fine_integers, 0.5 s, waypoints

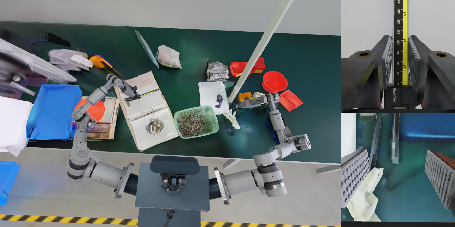R 585 -495 78, 35 3 -94, 8 -100 0, 56. L 629 288 89, 18 -37 -91, -89 -46 1, 16. Camera -131 14 1319, 45 1 -89, 5 -100 1
58498,-49476,7766,-30733,-1294,-5521,5620,62919,28809,8854,24487,-14849,5265,1553

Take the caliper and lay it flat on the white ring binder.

59314,-49296,6367,-30731,-1274,-5540,3297,62854,28676,7362,24400,-14987,5269,0
